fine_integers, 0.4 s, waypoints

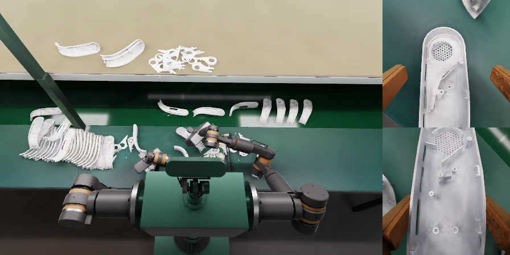R 436 15 63, 31 36 -88, 76 -64 0, 49. L 274 246 65, 26 23 -94, 68 -74 1, 69. Camera -169 13 1187, 51 0 -86, 1 -100 1
43580,1524,6280,-25930,-12065,-6563,4938,27396,24624,6478,-27731,-10858,-5034,6911

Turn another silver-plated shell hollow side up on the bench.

43523,1365,4621,-25962,-12064,-6568,6716,27208,24724,6033,-27653,-10906,-4946,6944
